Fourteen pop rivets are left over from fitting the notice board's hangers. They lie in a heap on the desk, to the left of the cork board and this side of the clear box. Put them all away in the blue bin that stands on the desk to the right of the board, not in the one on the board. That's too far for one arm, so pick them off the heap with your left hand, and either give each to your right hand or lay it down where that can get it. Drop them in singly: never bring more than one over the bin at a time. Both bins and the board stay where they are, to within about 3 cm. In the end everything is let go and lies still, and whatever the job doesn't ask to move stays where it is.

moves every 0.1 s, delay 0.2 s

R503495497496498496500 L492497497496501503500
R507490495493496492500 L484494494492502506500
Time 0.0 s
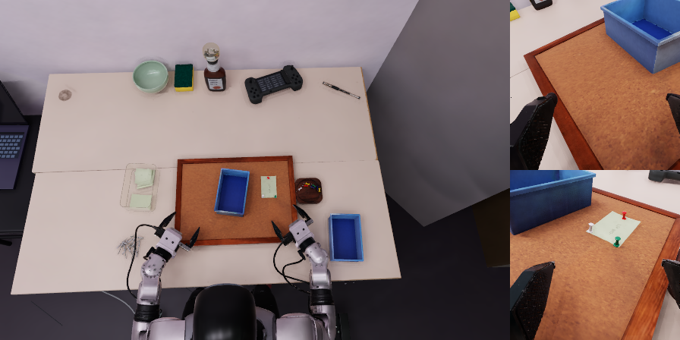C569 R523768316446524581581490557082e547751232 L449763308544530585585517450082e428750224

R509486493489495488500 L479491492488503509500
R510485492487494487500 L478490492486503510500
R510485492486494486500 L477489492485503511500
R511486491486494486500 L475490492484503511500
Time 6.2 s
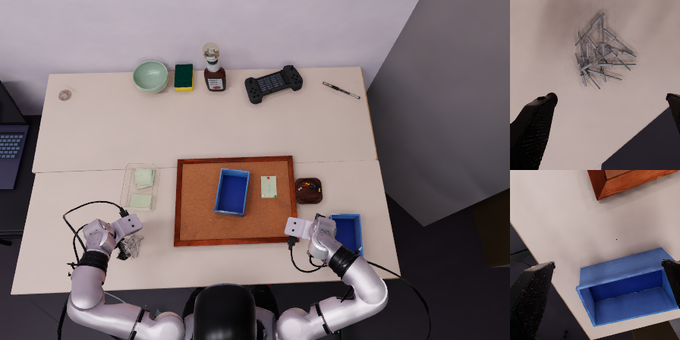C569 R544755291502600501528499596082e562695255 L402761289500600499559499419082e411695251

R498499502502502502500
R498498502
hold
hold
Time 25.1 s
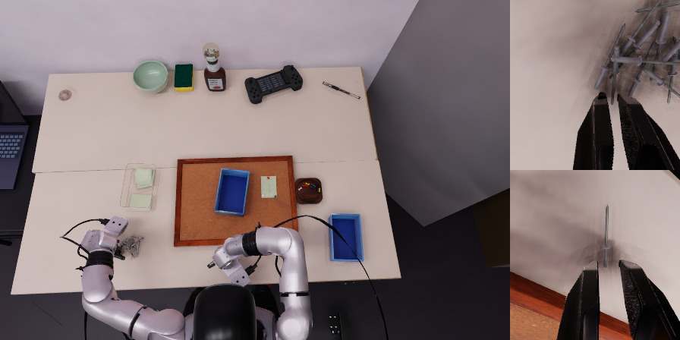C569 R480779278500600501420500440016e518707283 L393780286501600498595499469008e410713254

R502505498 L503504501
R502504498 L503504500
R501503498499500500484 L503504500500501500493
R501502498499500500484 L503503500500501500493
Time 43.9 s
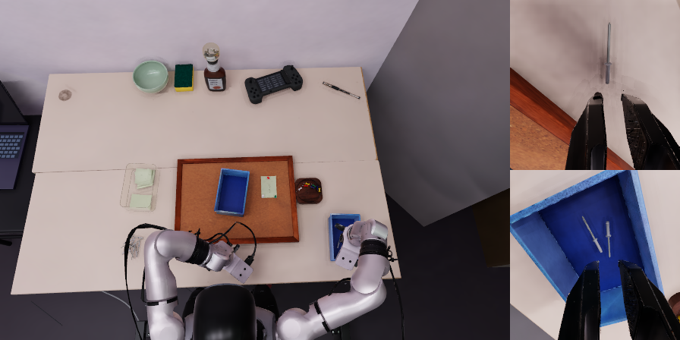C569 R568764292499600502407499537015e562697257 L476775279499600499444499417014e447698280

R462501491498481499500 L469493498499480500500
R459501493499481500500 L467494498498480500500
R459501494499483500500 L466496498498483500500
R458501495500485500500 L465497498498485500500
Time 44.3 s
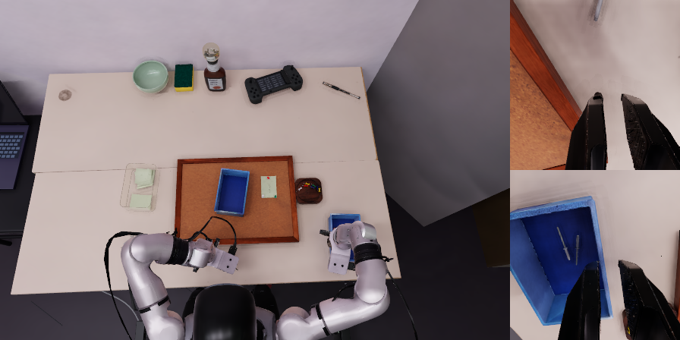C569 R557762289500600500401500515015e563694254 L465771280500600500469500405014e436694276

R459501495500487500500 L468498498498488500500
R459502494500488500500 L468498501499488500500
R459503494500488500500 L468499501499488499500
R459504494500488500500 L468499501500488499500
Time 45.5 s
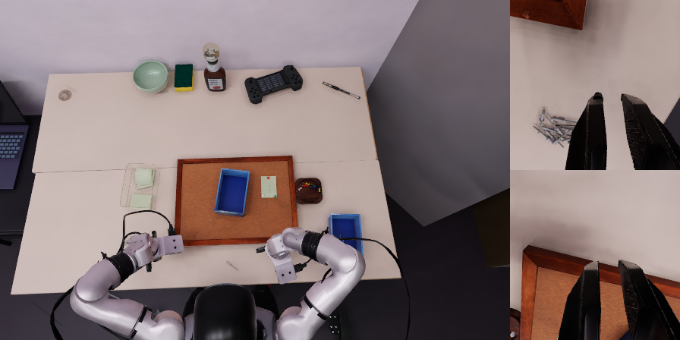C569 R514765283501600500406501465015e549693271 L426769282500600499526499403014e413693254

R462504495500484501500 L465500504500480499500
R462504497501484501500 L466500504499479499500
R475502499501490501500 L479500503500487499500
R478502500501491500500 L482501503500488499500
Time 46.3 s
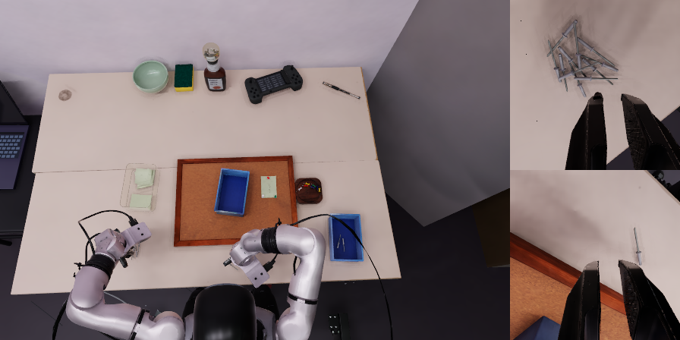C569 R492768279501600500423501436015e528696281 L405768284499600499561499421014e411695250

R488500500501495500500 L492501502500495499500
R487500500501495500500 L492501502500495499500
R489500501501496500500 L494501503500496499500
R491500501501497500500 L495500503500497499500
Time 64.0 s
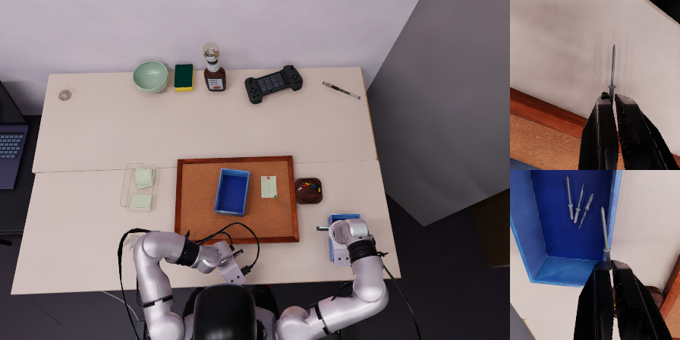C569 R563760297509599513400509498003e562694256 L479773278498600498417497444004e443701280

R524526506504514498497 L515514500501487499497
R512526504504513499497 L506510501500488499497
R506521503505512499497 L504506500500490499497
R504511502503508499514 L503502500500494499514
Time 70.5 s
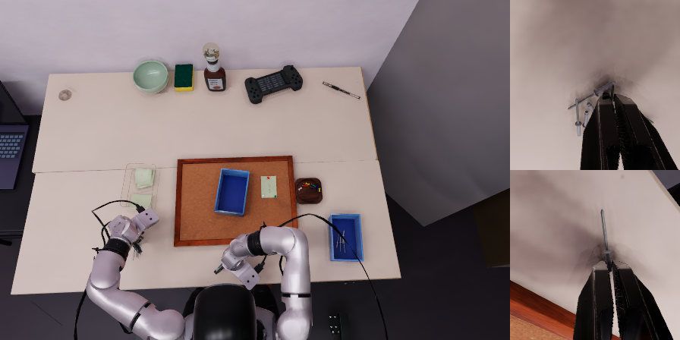C569 R485780276498600497430497429004e520705283 L410779296500600499570499428002e414709260

R505485504 L500484499
R502475501 L499475500
R501468499 L499470500
R500468497 L498471499
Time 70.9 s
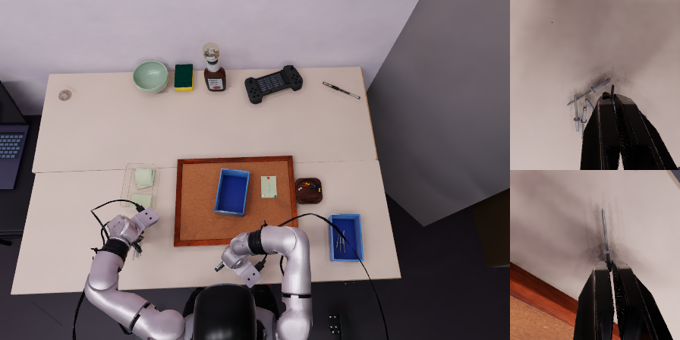C569 R486776279500600501429501430004e521701283 L410774296502600500571498429002e413706259

R501479497 L498482498
R501491496 L498492498
R501498498 L499498499
L499498501
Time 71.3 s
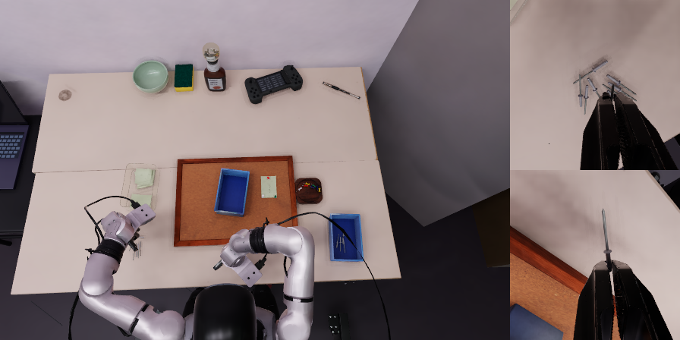C569 R486768278500600500429500430004e522695282 L410768296502600499570498429002e413702258

L499498501
L499498501
L499499501
hold
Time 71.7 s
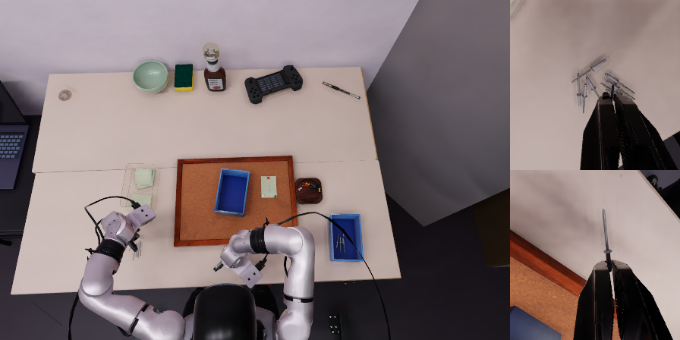C569 R486768277500600499429500430003e523695281 L410767295501600499570498429002e413702258

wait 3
R513499503500503500497 L513500496500506500499
R527498505500506500497 L526500492500512500499
R538498506501509500497 L537501489499518500499
R540500504500510499497 L541502488499520499499
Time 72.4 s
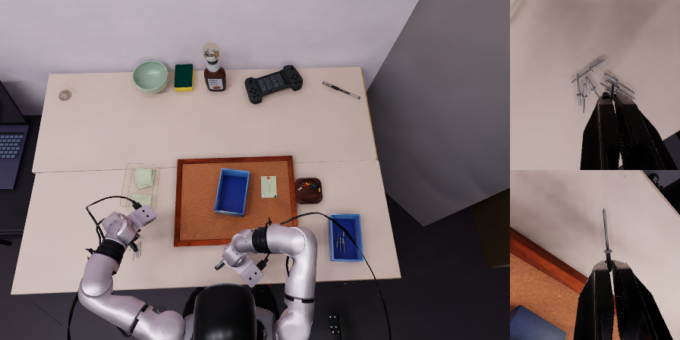C569 R489767279500600500427500432003e525695281 L412767295500600499568499426002e412702257

R540500504499511499497 L541502488500522499499
R540500504499511499497 L542502488500523499499
R542500503499511498497 L543502488500523499499
R542500503499511498497 L543502487499523499499
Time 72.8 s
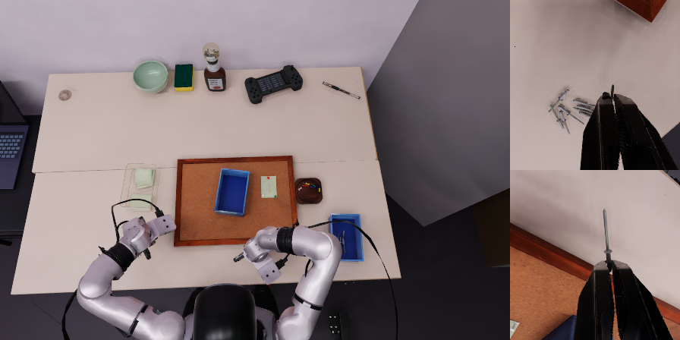C569 R502765282499600501417500444003e539693277 L424768291499600499548499412002e413701257

R542500504499509499497 L543502486499520499499
R542499504499508499497 L542502486499517499499
R541499505499507498497 L541501486499515499499
R542499505499507498497 L540501486499515499499
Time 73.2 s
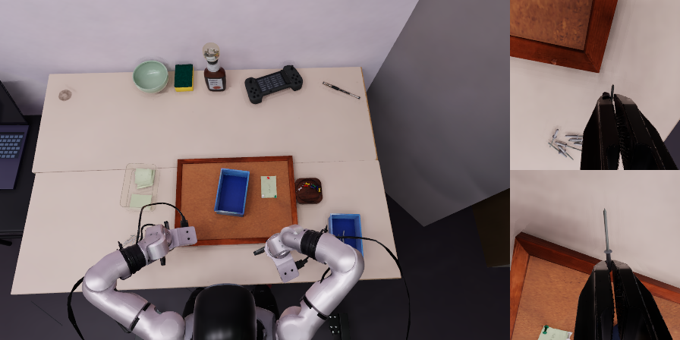C569 R517764284499600501410499457003e550692270 L438768287499600499523499403002e415701262

R542499506499507498497 L540501486499515499499
R543499506499507498497 L539501486499515500499
R543499506499509498497 L538501485499517500499
R543499506499511498497 L537502484499519500499
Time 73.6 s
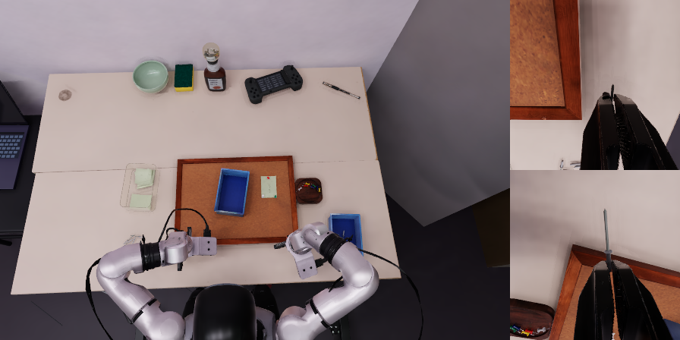C569 R531762287499600501406499467003e557692263 L453769284500600499505499400002e422704269

R544501505498512498497 L537503485499521500499e533497518
R544502505498512498497 L538503486500521500499e537493517
R545502505498512498497 L536506484498521500499
R544501506499513498497 L535508482497520500499
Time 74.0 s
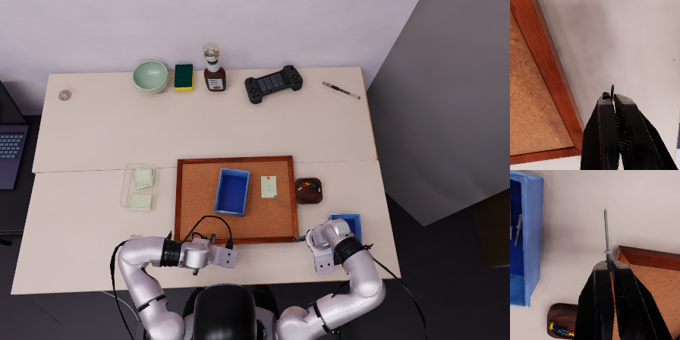C569 R545761289499600501402499480003e560693258 L467769280499600501479501402002e433706276

R544501507500513498497 L536508485498521500499
R545501507500513498497 L537508487499521500499
R545504507499513498497 L535512489499521500499
R544507506499513498497 L534515489499521500499
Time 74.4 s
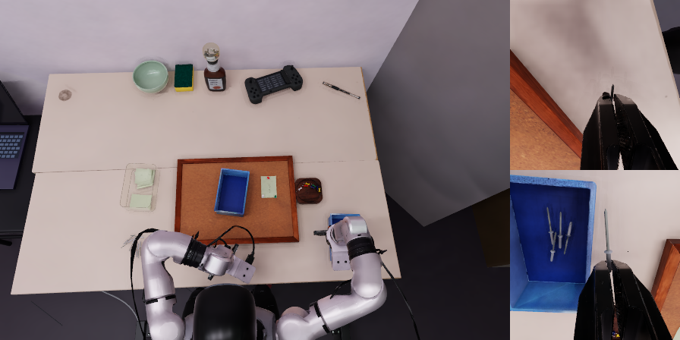C569 R559762292499600501400499496003e561694258 L480771275499600499454499411002e447705280

R536517504499514497497 L523517492500522500499
R528526501499514497497 L513517496500522500499
R516526500500513498497 L504513498499520500499
R509521501501512499497 L502509497499519500499
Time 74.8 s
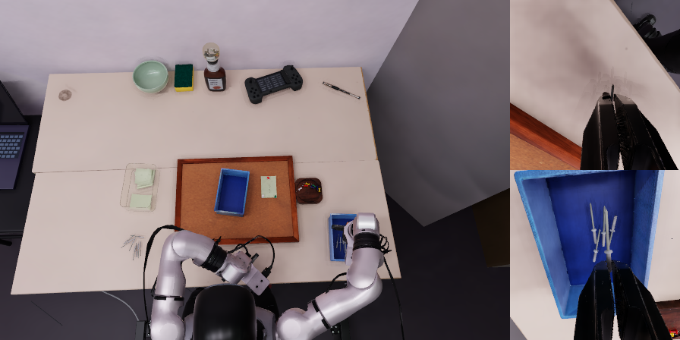C569 R571766294499600500401499511003e560698261 L490776272499600499433499426002e458706281

R506511501500507498514 L501505496499513500514
R504504501500503499513 L501502496499507500508
R504489499500497498509 L498493496498499500500
R504478497499493498500 L495485497499495500500
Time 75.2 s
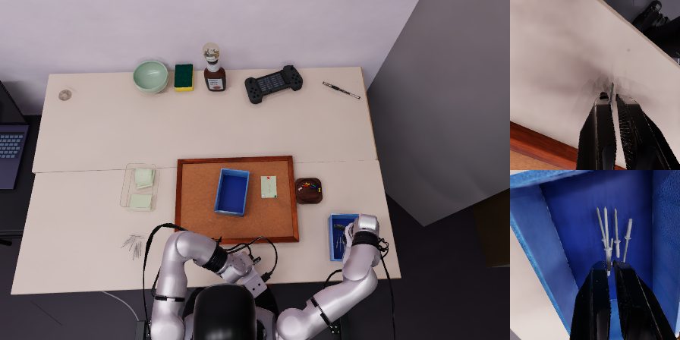C569 R573772295499600500402499522015e559701263 L491779273499600500421499439011e459704280

R499477493498490498500 L483483500498492500500
R494483489496490497500 L472485503498491500500
R491487488496490498500 L467487504498492500500
R480493489497490498500 L466491503498494501500
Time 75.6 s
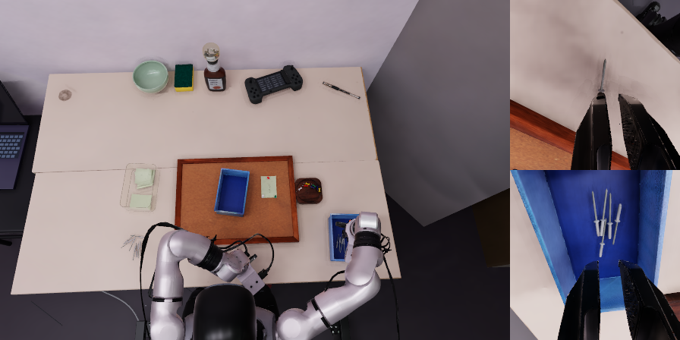C569 R571764296498600503401498514015e560698262 L487774275499600501426500433009e455701280

R471499489498490498500 L464495503497494501500
R461502490498490500500 L464496504498494501500
R458502491499490500500 L464497505498494500500
R458502492499490500500 L464498506498494500500
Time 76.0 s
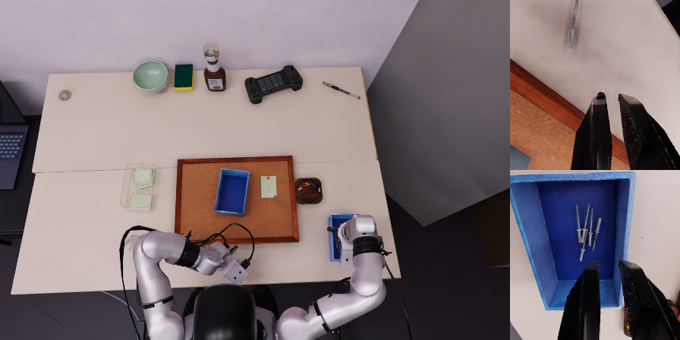C569 R564761292501600501400501502015e561695258 L474770278499600500435500424009e441696278

R459502491499490500500 L464500506498494500500
R460504490498490500500 L464501506498495500500
R460505490498490500500 L464501507498494501500
R461505490499491500500 L464501508498494501500
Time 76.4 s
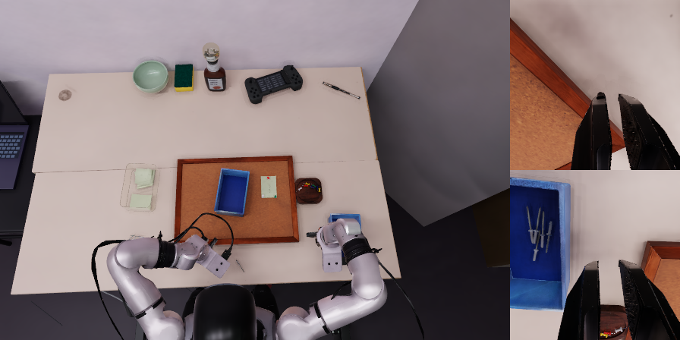C569 R549761290501600501401501489015e561693257 L460769282500600500443500418009e429693272

R461506490499491500500 L464501508498494501500
R460506490499491500500 L463501509498493500500
R461507491499491500500 L464501509499494500500
R461506491499492500500 L464501510499493500500
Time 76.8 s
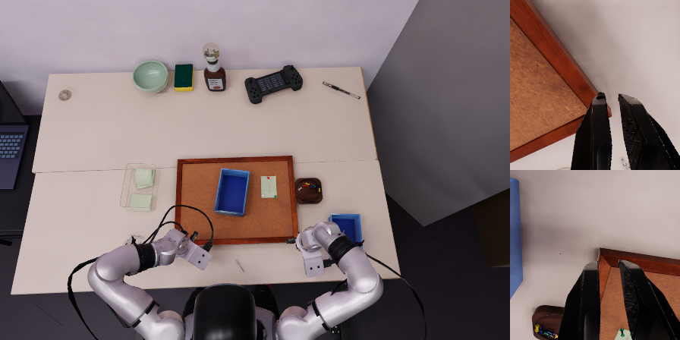C569 R535763287500600501403501477015e558693261 L447768286500600499452499412009e420693265

R460506492499492500500 L463502509498493500500
R461506492499492500500 L463502509498493500500
R462506492500492501500 L463502509498493500500
R462505491500492501500 L463501510498492500500
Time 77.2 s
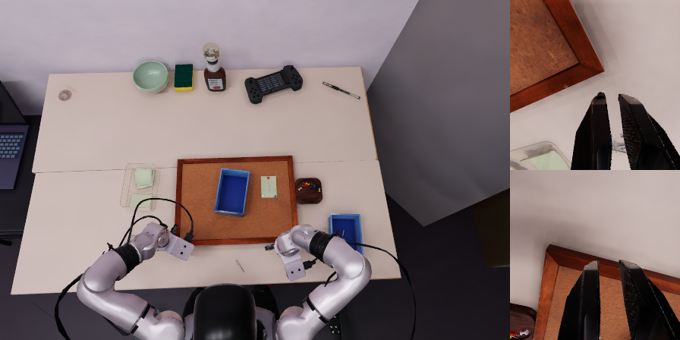C569 R520764284501600500407501464015e552692268 L434768290500600500461500408009e416693259

R462505492500492501500e469500520 L463501510498492500500
R462505492499492500500e466501519 L468501509499492500500
R466505493500493500500 L475500507499492499500
R471505495500494500500 L482500505499493499500
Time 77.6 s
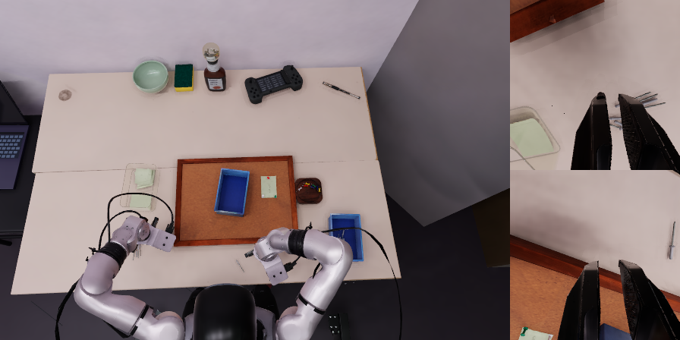C569 R506766281500600501412501453015e542693276 L420768294499600499470499405009e414695257

R476503497500496501500 L486501505499494498500
R485502499 L493501503499496498500
R488502499500498500500 L493501504500497499500
R488503498500497500500 L493501503500497499500
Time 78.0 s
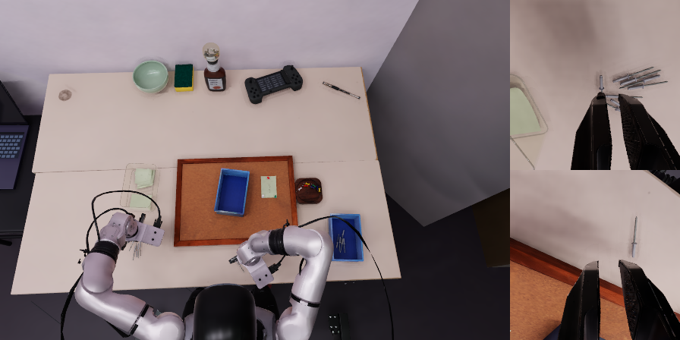C569 R496767279500600500416500446015e532694280 L413768296499600499478499402009e414696258

R488503497 L492501503499497499500
R490502499500498500500 L494501503499497498500
R491502499 L495501503499497498500
R492502499500498500500 L495501503500497499500
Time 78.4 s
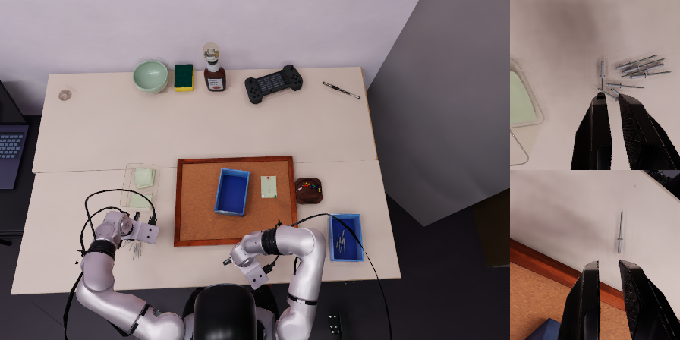C569 R492768278500600500418500443015e529694281 L409767297499600499482499402009e414697258

R492502499 L495501503
R493502499500498500500 L495501503500498499500
R495502499 L498501502
R498501500 L501501501
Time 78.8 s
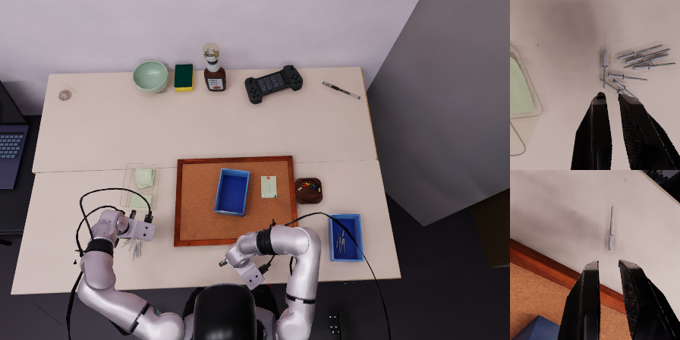C569 R489768278500600501420501441015e526695281 L406767298499600499484499401009e414698259

L503502500
L503502499
L503502500
L503502500
L501502499
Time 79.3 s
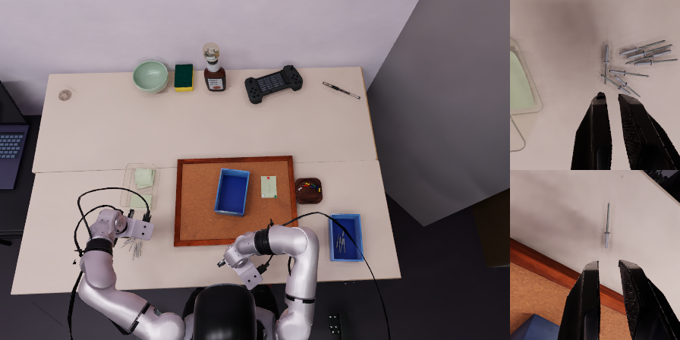C569 R488768278500600501420501440015e525695281 L406767298499600499485499401009e414699259

hold
hold
R498511500499501500500 L505511499
R496522501499502500500 L509522499
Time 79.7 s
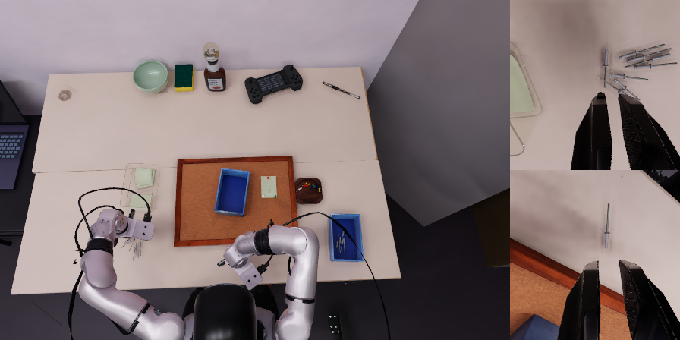C569 R488768278500600501420501440015e524696282 L406768298500600499485499401009e414700260

R497527504 L511528498
R499527506502502500500 L510527498
R500521506502502500500 L506521499
R501516505 L503516499
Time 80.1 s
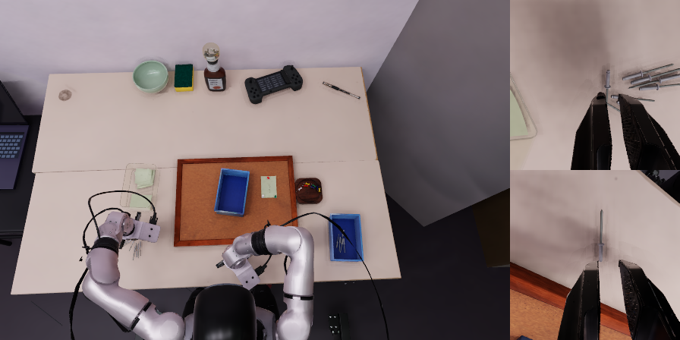C569 R487775277500600498419499442015e523701283 L409775298501600498485499401009e415702261

R501510504 L500509500
R501506503 L498505501
R502504502 L498502501
R502504502 L498502500
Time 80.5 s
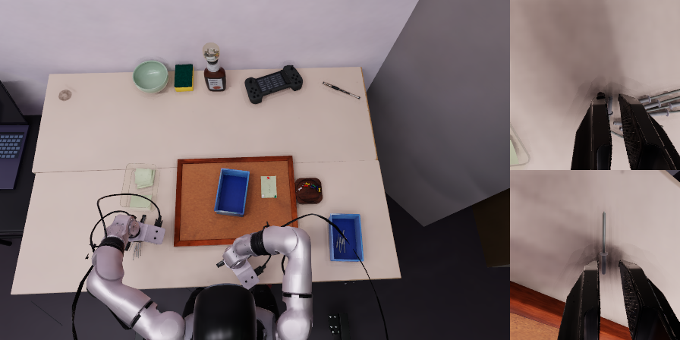C569 R487780278500600499418499443015e522705283 L411780297501600498485499401009e416704263

R502504501502500499484 L498501499499500500491
R502503502502500499484 L499501499499500500491
R505499504502500498500 L499497499
R505496504 L500493498
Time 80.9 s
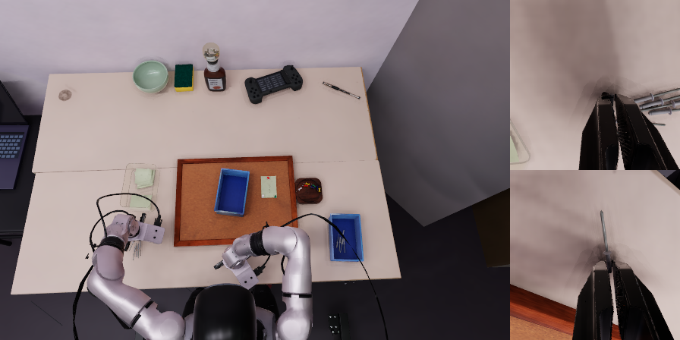C569 R486780277498600498419498442004e522704283 L410780298501600499486499401003e416704263

R504485503 L500483499
R502475501 L499474500
R500468498 L498469499
R500468496 L498468497
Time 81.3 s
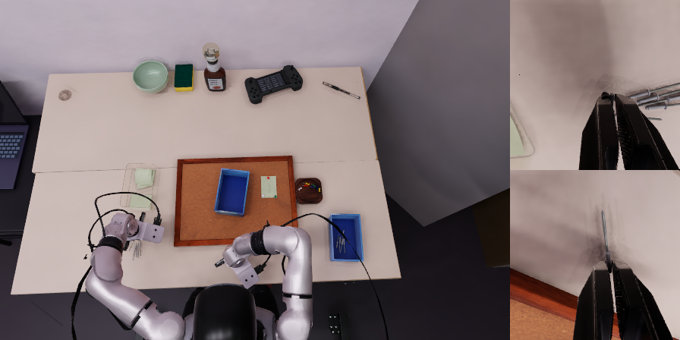C569 R487777279500600501418500443004e522702283 L411776298502600499486499401003e416703262

R500479496 L499480497
R500491497 L499492498
R500498498
hold
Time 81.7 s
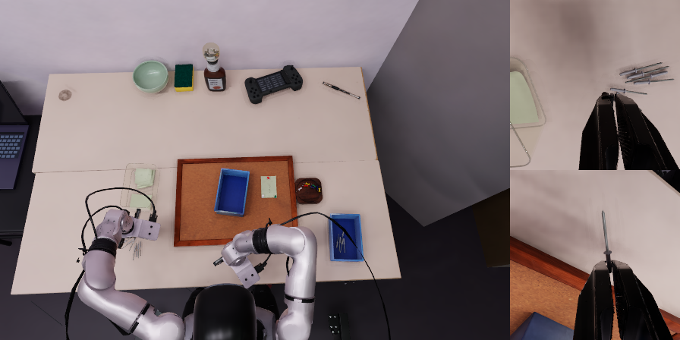C569 R487768279500600500418500443004e524695281 L411767298502600499486499401003e414698259

hold
hold
hold
hold
hold
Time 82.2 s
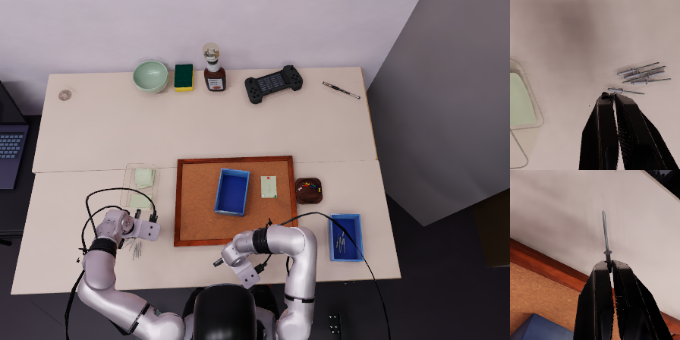C569 R487768278500600500418500442004e525695281 L411767297501600498486498401003e414697259

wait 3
R514498503501505499496 L512500496500502500498
R527497506502509499496 L525501493500504500498
R538497507502511498496 L535503488500505500498
R541498506502510498496 L537505486499505501498
R541498506502510498496 L536505486499505501498
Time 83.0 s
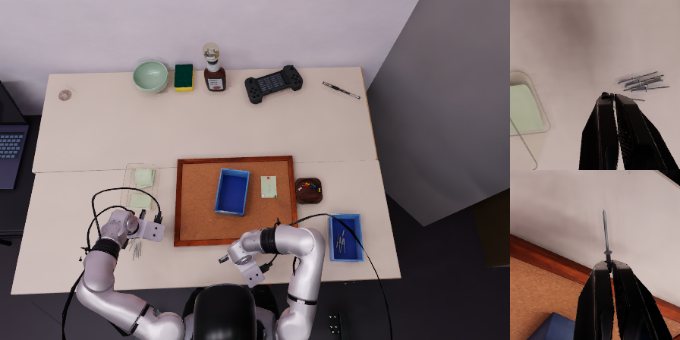C569 R494766281500600502413501451004e532693279 L417767297501600499482499402003e414696258

R541498506502509497496 L537504486499505500498
R541498505501509497496 L539504487499505500498
R541498505501509497496 L540503487499505499498
R542498505501509498496 L539503487499505499498
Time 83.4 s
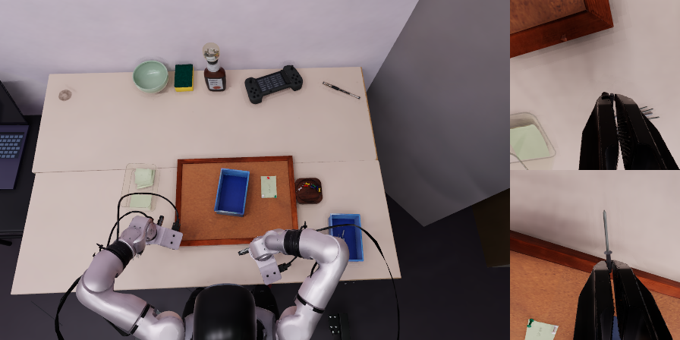C569 R507764284501600505407503463004e542692275 L428768293499600499477499403003e416694259

R542498505501509498496 L539502487499504499498
R542498505501508497496 L539502487500504500498
R542499506501509497497 L538502487500504500498
R542499506501509498496 L537502487500504499498
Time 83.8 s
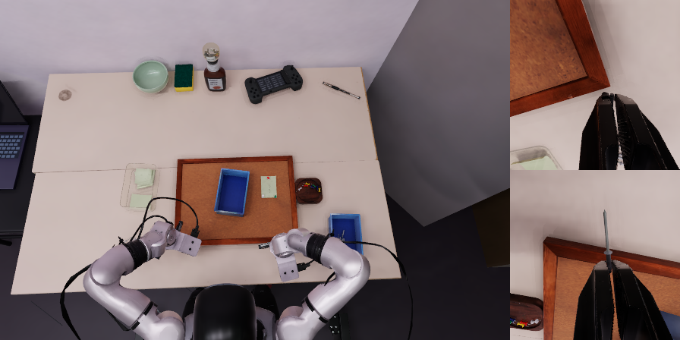C569 R521762287503600507403505476003e553691267 L441768290499600498471498404003e419693264

R542498506501510498497 L537501487499505499498
R542498506501509497497 L537502486499504499498
R543499506501510497497 L537504485499504500498
R543500506501510498497 L536504485499504500498
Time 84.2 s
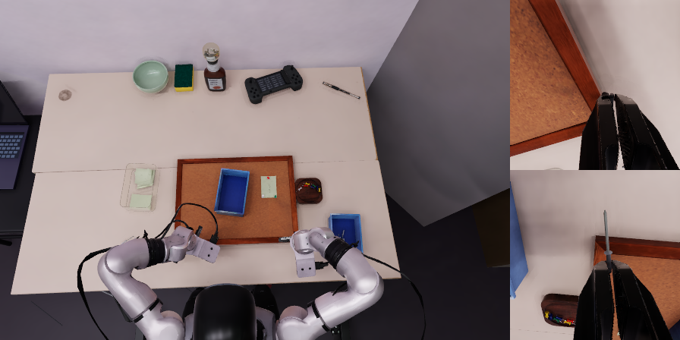C569 R535761290505599510401506490003e559691259 L455769287499600499465499406003e427694271

R544500507501510498497 L536505486499504500498
R544501507501510498497 L535505486499504499498
R544502506501510498497 L535506488499503499498
R545503506501513498497 L534506489499504499498
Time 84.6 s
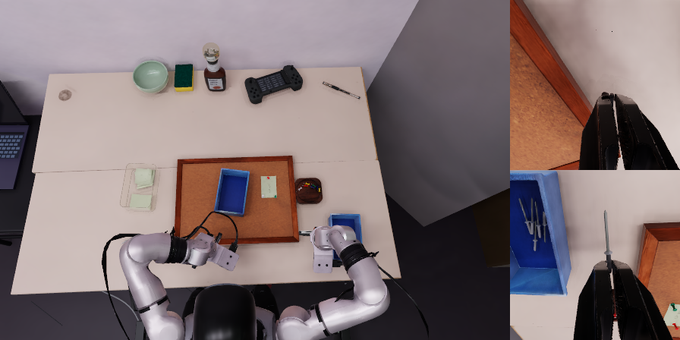C569 R549759293507599512400506503003e562692254 L468770282499600499459499409003e437697277

R545502506502515498497 L535507489499505500498
R544505506502517498497 L533511489500505500498
R543508506503517498497 L531515490500505499498
R534519503503517498497 L520516494499505499498
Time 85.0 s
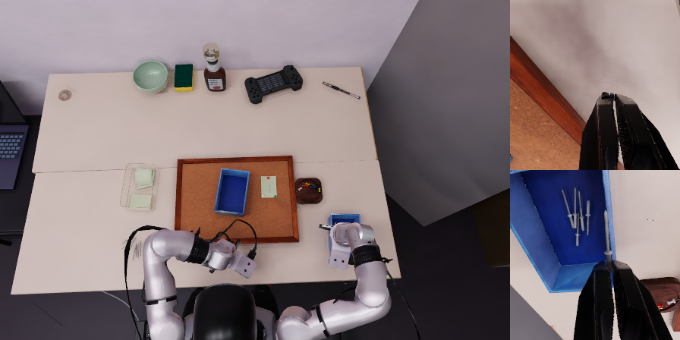C569 R564760296509599514402506520003e563694253 L481773279499600499453498412003e449701280

R525527503504516499497 L511516497500506499498
R513527502504515499497 L504512499500507500498
R507522502504514499497 L502508497499507500498
R503512501503509499514 L501504497499505500514
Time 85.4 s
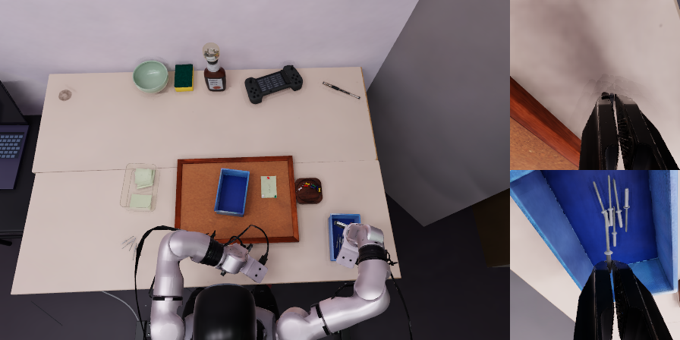C569 R574766297512598516408505539003e563696255 L488778277499600499448499415003e456706281

R502506499501504500513 L501502497500503499507
R502491498498496499509 L498493498500496500500
R503480496496490498500 L495486498499489500500
R495475493494484497500 L484481498499483500500
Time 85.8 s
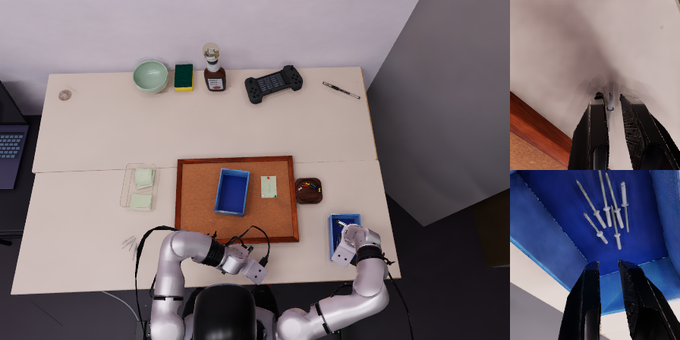C569 R573769299513597519412503547015e563697255 L488779277499600499445499417011e456706281

R487476491493481497500 L476481500499481499500
R474487489492480497500 L468486500499480500500
R468497487492479497500 L467491499498480500500
R463503487493479498500 L466494499498480500500
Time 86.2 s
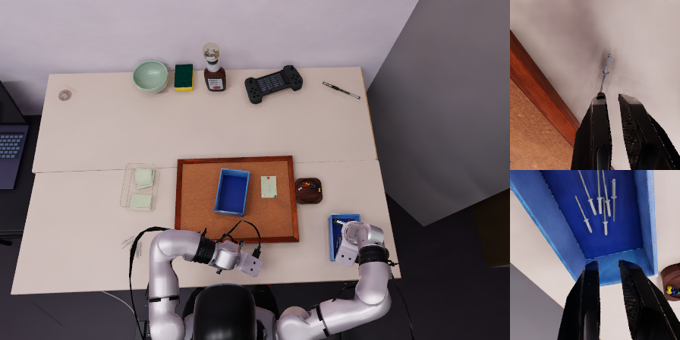C569 R570760298511598518405505530015e563694253 L481773279499600500464500407009e449704281

R462502490494479498500 L466494500498480499500e467491490
R461502491495482498500 L465495500499483499500e468488488
R459502491495484499500 L465497500498486499500
R460502491496486500500 L467499500498488500500
